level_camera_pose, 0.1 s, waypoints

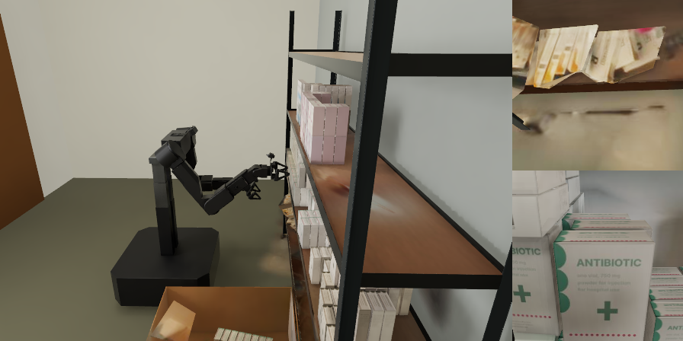R 171 647 1766, 100 0 0, 0 1 -100, 97. L 22 992 2214, 83 55 9, 2 13 -99, 99. Base. Camera 854, 0 34 94, 100 0 0
R543662692600500500500501400097 L505748804583555509502513401099 B500500500

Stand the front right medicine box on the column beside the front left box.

R540661692600501499499500400098
